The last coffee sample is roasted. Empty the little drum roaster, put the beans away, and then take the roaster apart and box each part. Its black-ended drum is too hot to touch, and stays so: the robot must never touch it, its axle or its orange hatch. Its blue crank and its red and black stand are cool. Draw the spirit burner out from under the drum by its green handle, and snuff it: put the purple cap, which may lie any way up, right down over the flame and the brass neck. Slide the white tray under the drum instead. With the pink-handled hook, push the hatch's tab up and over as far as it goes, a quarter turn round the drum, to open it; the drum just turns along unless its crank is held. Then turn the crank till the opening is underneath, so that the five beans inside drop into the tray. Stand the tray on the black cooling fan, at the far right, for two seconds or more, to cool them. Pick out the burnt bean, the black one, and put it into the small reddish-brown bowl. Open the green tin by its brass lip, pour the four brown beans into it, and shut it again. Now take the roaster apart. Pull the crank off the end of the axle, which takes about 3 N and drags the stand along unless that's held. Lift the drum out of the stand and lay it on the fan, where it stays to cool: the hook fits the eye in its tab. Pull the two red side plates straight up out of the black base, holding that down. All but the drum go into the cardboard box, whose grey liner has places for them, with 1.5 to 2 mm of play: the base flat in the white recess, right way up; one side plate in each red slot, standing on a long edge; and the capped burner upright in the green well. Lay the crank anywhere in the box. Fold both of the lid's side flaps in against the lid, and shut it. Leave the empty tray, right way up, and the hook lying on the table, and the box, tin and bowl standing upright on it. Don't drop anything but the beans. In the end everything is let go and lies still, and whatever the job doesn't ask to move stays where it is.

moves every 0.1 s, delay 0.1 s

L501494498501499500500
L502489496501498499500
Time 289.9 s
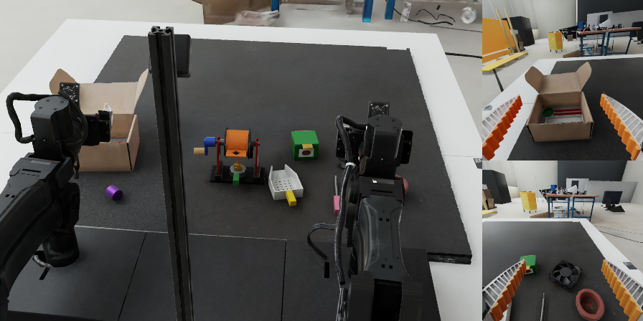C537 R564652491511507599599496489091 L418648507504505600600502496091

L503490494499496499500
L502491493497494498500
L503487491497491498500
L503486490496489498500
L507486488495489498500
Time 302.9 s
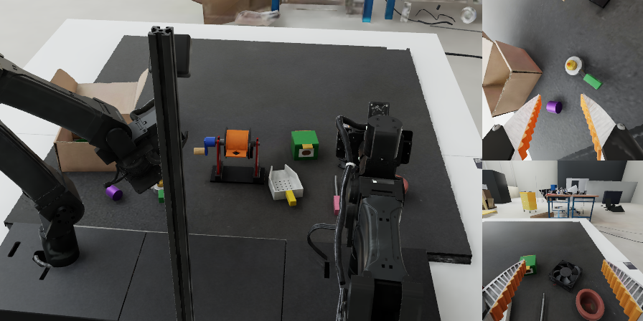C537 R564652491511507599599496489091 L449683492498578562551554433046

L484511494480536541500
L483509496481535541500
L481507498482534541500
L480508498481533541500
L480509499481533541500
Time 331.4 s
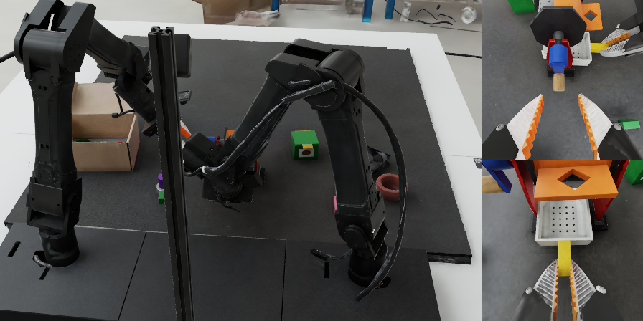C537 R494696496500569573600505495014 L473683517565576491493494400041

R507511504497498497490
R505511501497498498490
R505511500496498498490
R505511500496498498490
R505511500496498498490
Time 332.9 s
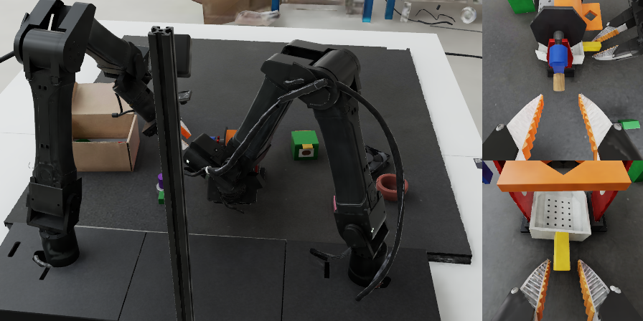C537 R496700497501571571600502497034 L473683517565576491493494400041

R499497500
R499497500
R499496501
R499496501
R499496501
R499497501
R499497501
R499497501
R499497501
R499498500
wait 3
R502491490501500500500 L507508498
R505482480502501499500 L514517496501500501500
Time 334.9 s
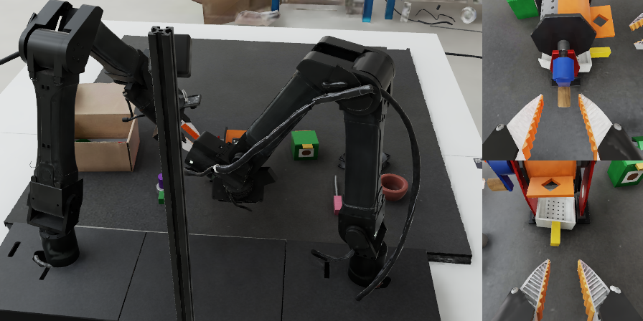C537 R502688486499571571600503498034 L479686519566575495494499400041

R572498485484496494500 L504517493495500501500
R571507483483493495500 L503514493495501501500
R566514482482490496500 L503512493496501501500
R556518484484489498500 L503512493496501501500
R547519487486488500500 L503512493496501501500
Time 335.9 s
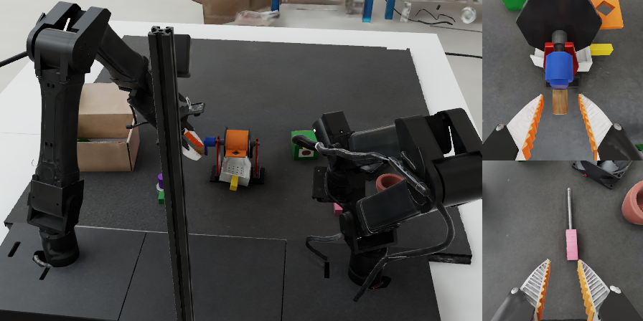C537 R549693481501585553600503493034 L479690518565576492494495400041

R507499509501497501500
R501496510502497501500
R498496510503497502500
R494495510503496502500
R494495510503497503500
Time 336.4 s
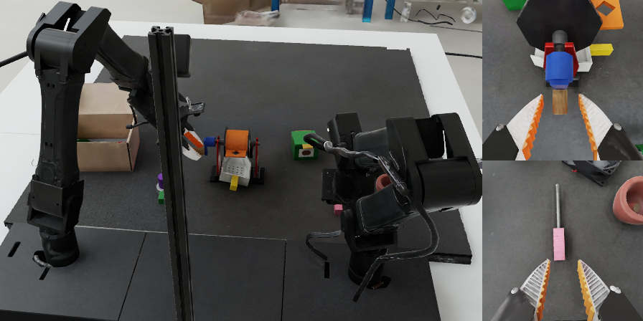C537 R553693480503585552600500493034 L479690518565576492494494400041

R494496509503497503500
R494496510503497503500
R494495509503498503500
R496495508503499502500
R497496506
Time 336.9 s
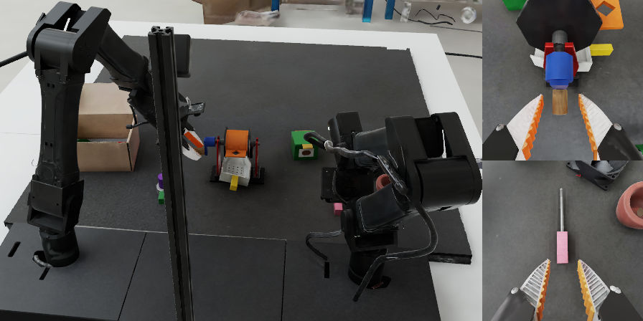C537 R551693482500584554600503495034 L479690518565576492494494400041

R499496505
R500497503
R500497502
R500497502
R500497502
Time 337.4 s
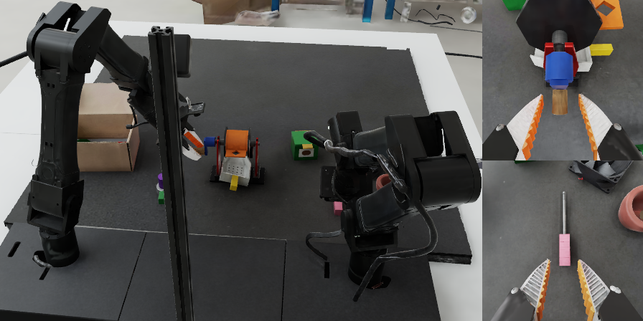C537 R551692483500584555600503496034 L479690518565576492494494400041

R500498501
hold
hold
hold
R500505500498500500500 L500500499500500500460
R500510501 L500500499500500500460
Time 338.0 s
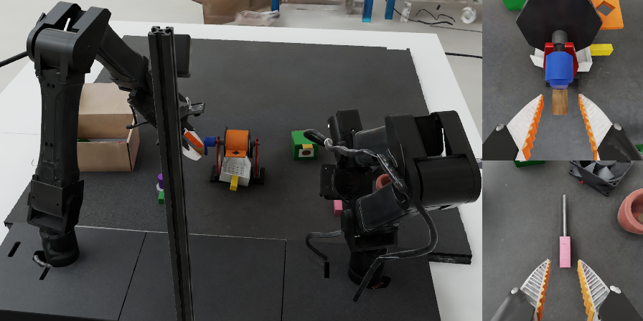C537 R551692483499583555600503496034 L479690518565576492494494400019

R500513506 L500500499500500500481
R501512512503499500500 L499500499500500500486
R502513515505499501500 L499500499500500500486
R502515515506499501500 L499500499500500500486
R502519508503499500500
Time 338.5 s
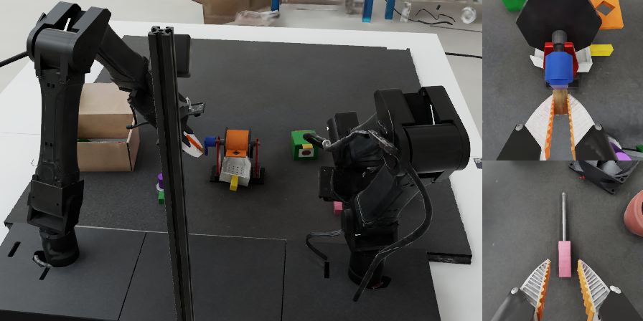C537 R552696487500584554600503495034 L480690517565576492493495400015

R501521502
R502515499500500500500
R503511497
R503508495
R502508493
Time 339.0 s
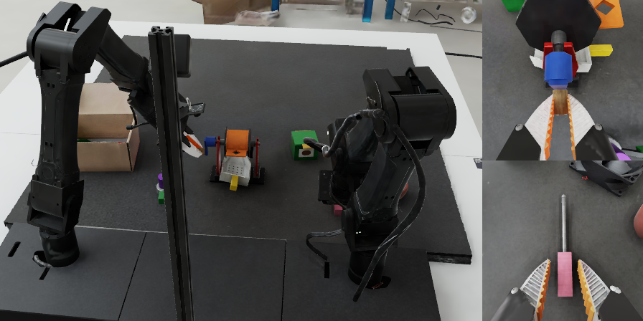C537 R552700490500583556600504495034 L480690517565575492493495400015

R501509491
R501509489497499499500
R501510489497499499500
R501509490497499499500
R501506493
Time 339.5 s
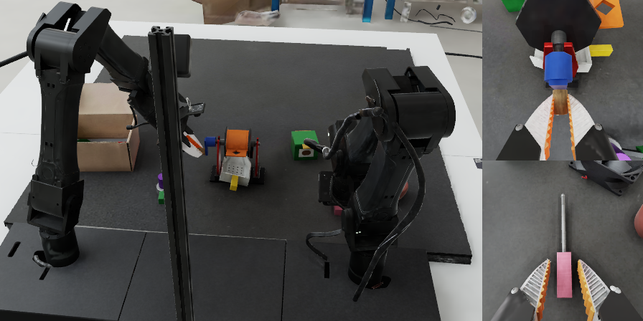C537 R552702488500584555600503495034 L480690517565575492493495400015

R501502497
hold
hold
R500500499500500500466
R500500499500500500466
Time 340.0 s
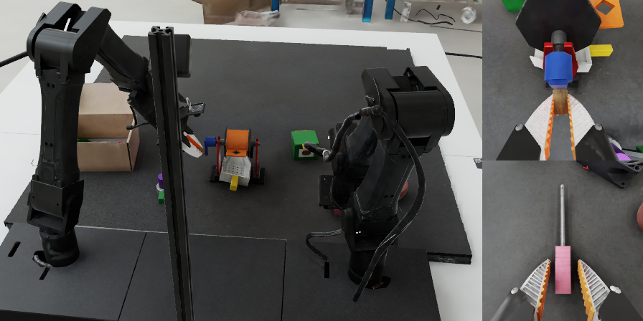C537 R552702488499584554600504496016 L480690517565575492493495400015

R501500499500501500485
R501500499500501500485
R501500499500501500485
R501492501
R500484504
R497479499498502499490
R495477496496503498490
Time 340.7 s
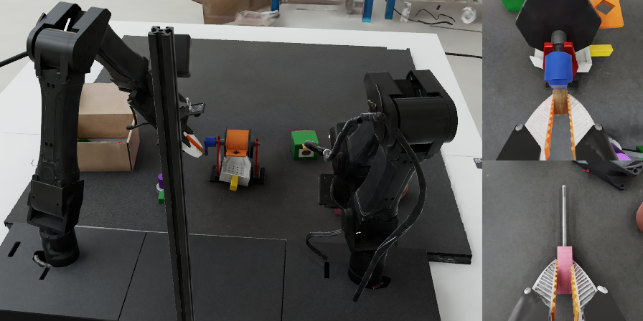C537 R552700488499584555600504496016 L480690517565575492493495400015

R484476495498506498490
R475476494499510498490
R464481491499511498490
R459483492501512498490
R453484491502512498490
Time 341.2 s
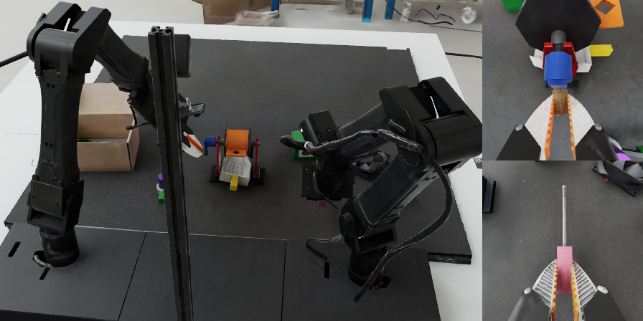C537 R537693485498584554600503499016 L480690517565575492493495400015

R449485489502512498490
R443482490503511498490
R440480490504510498490
R443482489504508498490
R449485488503506498490
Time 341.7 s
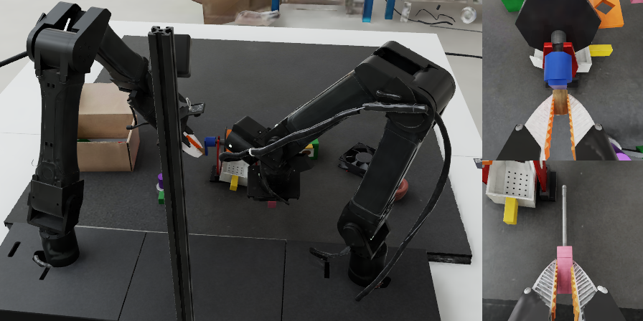C537 R509689479497584554600504500016 L480690517565575492493495400015

R464494491501505498490
R474501494499503499490
R489502498500503498490
R495500499
R495497499
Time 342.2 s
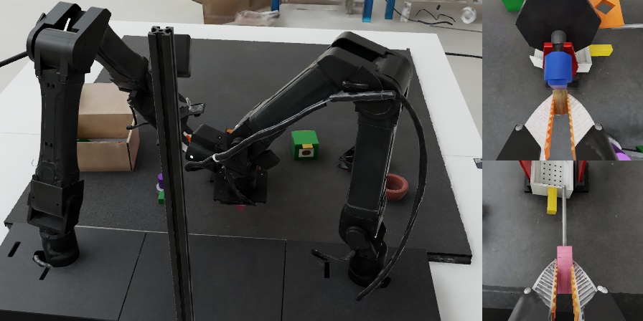C537 R498690476497585553600505498016 L480690517565575492493495400015

R495496500
R496496500
R496496501
R498496500
R502498500
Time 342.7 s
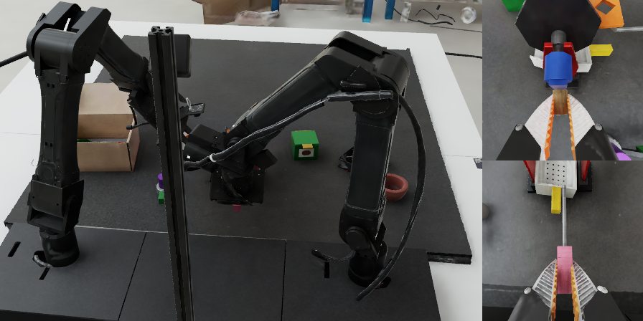C537 R496689476496585553600506498016 L480690517565575492493495400015

R504499500
R504500501
R502499501
hold
hold
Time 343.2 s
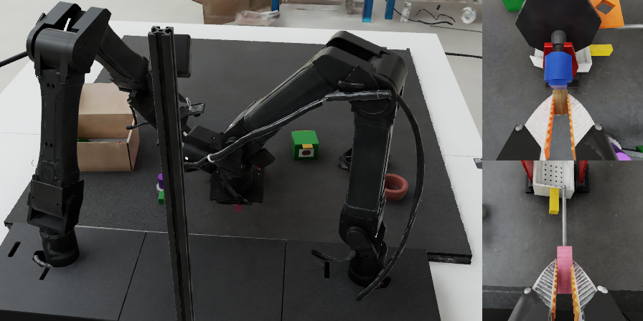C537 R497689476499585553600503497016 L480690517565575492493495400015

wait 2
R499497509500499501490
R500495517
R500487519499499503490
R501480518499498504490
R497476507498497504490
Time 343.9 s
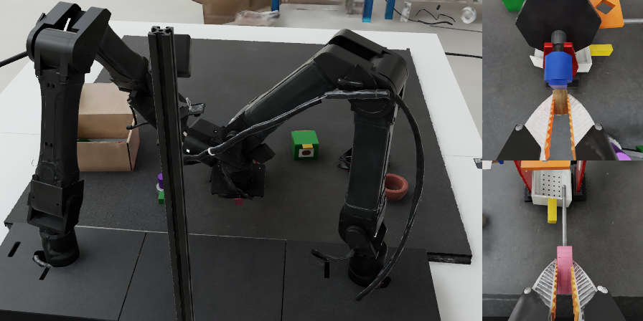C537 R498687481500584554600503495016 L480690517565575492493495400015

R495474496498497504490
R498473499498497503490
R504474503497498501490
R504474508498498501490
R503472512499498502490
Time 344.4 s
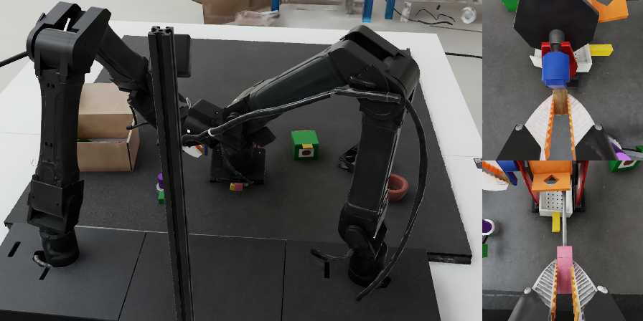C537 R498678482499585553600504496016 L480690517565575492493495400015

R502473515500497503490
R501473517501497503490
R500481520500497502490
R499488523499497501490
R496490527501497503490
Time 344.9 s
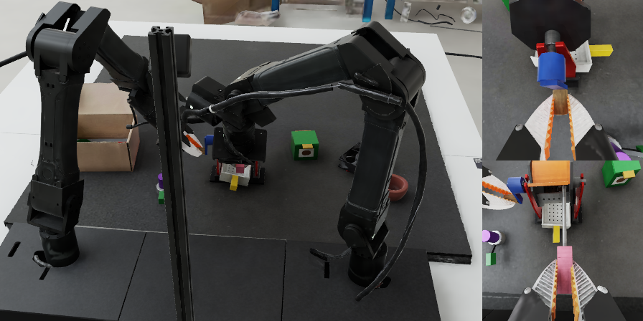C537 R499671488498585553600504497016 L480690518565575492493495400015

R493492530502497504490
R497496524502498502490
R500499520501500500490
R499499514
R498499511
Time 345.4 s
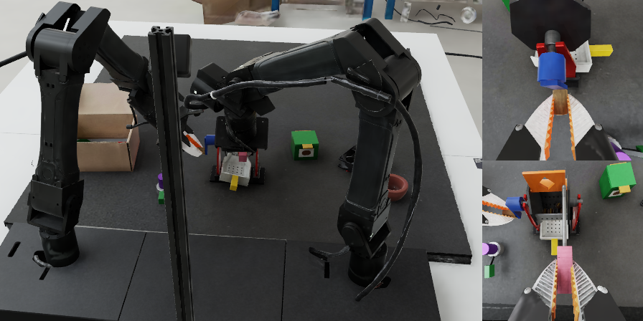C537 R500671494501585552600502496016 L480690518565575492493495400015

R498498509
R498498509
R498498508
R498497508502499502490
R497498508502499502490
R496498506502499503490
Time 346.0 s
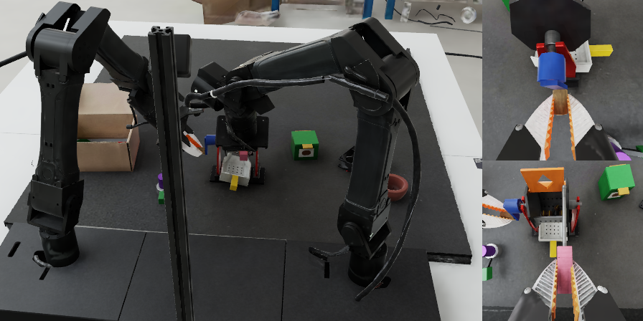C537 R500671495501585552600501497016 L480690518565575492493495400015

R495498505502500503490
R495498503
R496499501
R497499500
R498500500
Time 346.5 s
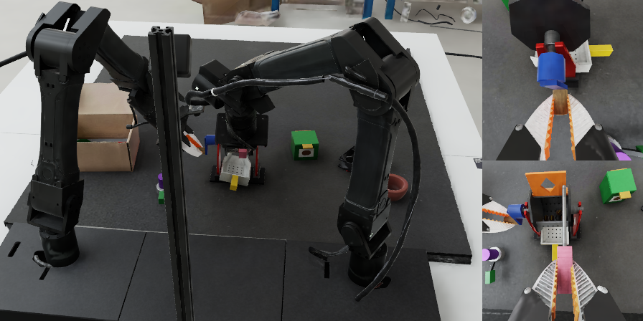C537 R500670497499584554600503497016 L480690518565575492493495400015

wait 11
R500501501
R500502503
R500501503
R500501503
R501501503
R501501503
R501501503
R501501503
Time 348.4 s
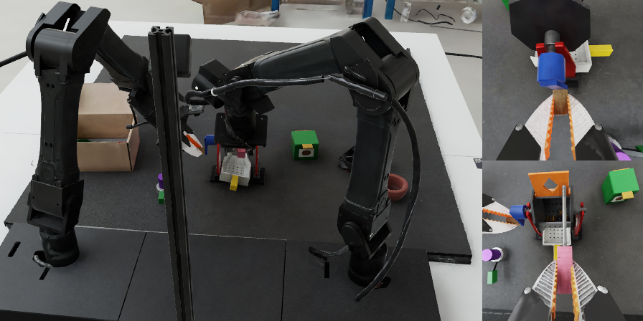C537 R499671497499584554600504497016 L480690517565575492493495400015

R501500502
hold
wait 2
R506495487500501499490
R511491473500501498490
R516488462500502497490
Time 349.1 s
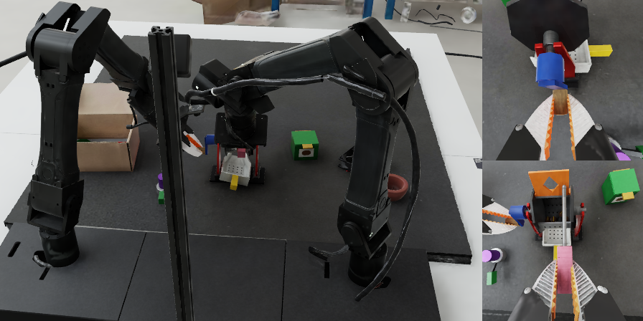C537 R499670497498584554600504497016 L480690517565575492493495400015

R523487453500503497490
R536502464500502498490
R547517477500500498490
R559532488500498498490
R560536498501496499490
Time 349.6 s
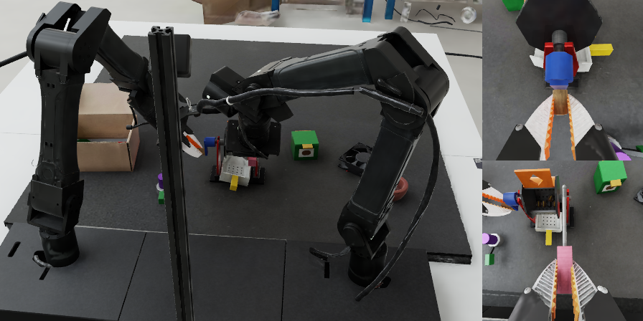C537 R510671486498584554600504497016 L480690517565576492494495400015

R558537501502494501490
R554537503503491502490
R549535503504490502490
R544533504504488502490
R535530504504488502490
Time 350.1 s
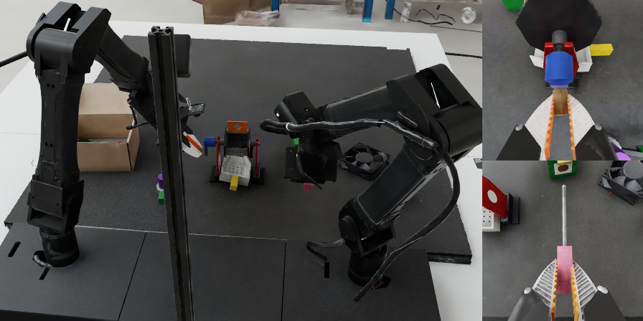C537 R538687487501585553600503494016 L480690517565576492494495400015

R531530503503489502490
R521525504505491502490
R514523505506494502490
R504520503506495502490
R500517502505497502490
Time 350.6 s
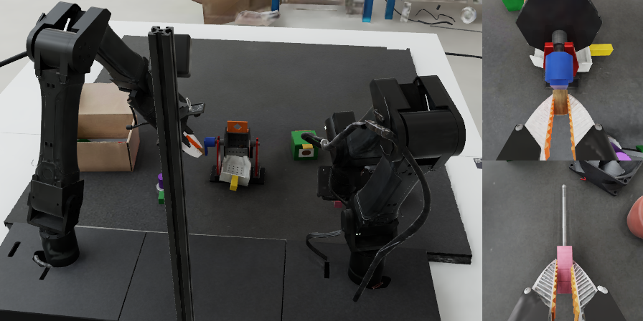C537 R552699488501585553600503494016 L480690517565576492494495400015

R497512501503497501490
R498509500501498500490
R498506499
R497504497
R497502497
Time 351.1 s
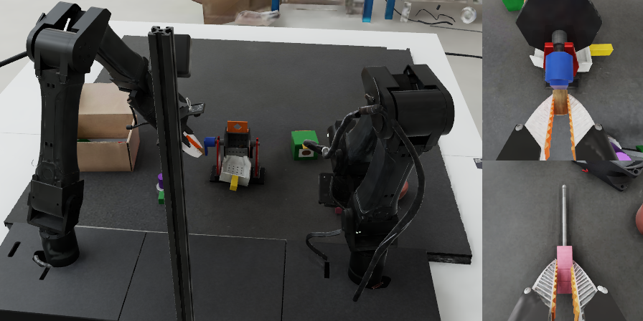C537 R552702489501585553600502496016 L480690517565576492494495400015

R497502497
R497502496501499502521
R497503496500499502521
R497503495500499502518
R498503494
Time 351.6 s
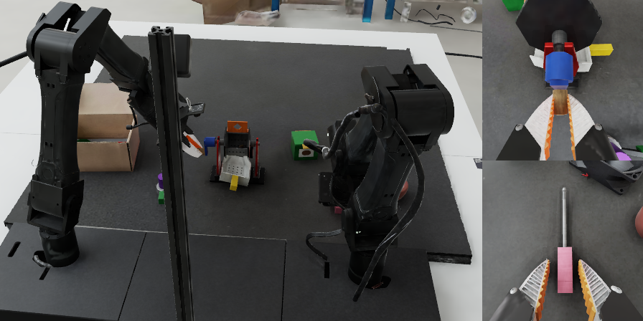C537 R552701489500584555600502496036 L480690517565576492494495400015

R498503494
R499501498
hold
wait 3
R499493500
R499486501
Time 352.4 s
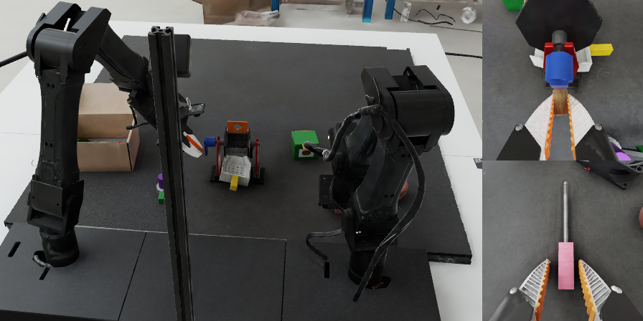C537 R552702488499584555600504497036 L480690517565576492494495400015

R498481496
R496479491496501499500
R489478487496505498500
R483478484497509499500
R476485485501511500500
